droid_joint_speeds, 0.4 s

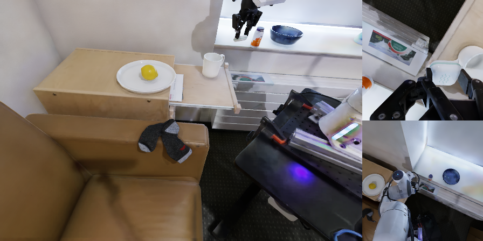R joints -29 12 13 -132 -11 145 10, 514 -153 126, 2 -6 -100, 32 95 -6, 46. Camera 107 628 417, 48 -50 -72, -68 -73 5

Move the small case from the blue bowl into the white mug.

[0.07, 0.22, 0.14, 0.25, -0.01, -0.10, -0.12, 0.93]
